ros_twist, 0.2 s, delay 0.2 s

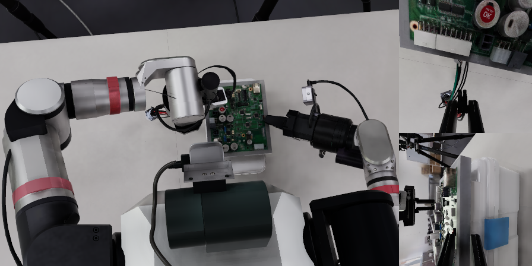R 257 -189 150, 37 84 -40, -2 -43 -90, 18. L 295 35 175, 1 3 -100, -98 -20 -1, 11. Camera 85 14 1212, 15 -1 -99, -10 -100 0

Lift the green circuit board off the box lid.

right_twist: {linear: {x: 0.000, y: 0.000, z: 0.000}, angular: {x: 0.00, y: 0.00, z: 0.00}}
right_gripper: {position: 0.000}
left_twist: {linear: {x: -0.032, y: -0.023, z: 0.002}, angular: {x: -0.04, y: 0.04, z: -0.28}}
left_gripper: {position: 0.000}
